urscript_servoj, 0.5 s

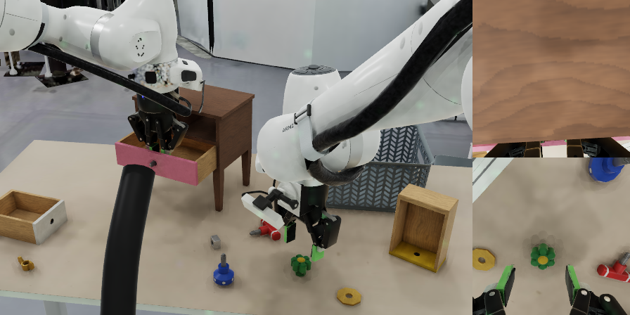R joints 33 -8 -3 -141 -1 133 -103, 406 -172 63, 1 0 -100, 69 73 1, 61. L joints -23 14 -3 -99 3 114 -6, 570 135 145, 1 0 -100, -36 -93 0, 20. Camera -410 -157 671, 88 12 -46, 13 -99 0
servoj([0.5837, -0.1335, -0.0477, -2.4583, -0.0160, 2.3292, -1.7959]) # right
rq_move(64) # right
servoj([-0.4072, 0.2433, -0.0589, -1.7328, 0.0506, 1.9863, -0.1045]) # left
rq_move(191) # left

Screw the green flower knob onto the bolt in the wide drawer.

servoj([0.5863, -0.0585, -0.0460, -2.4831, -0.0150, 2.4267, -1.7848]) # right
rq_move(214) # right
rq_move(255) # left
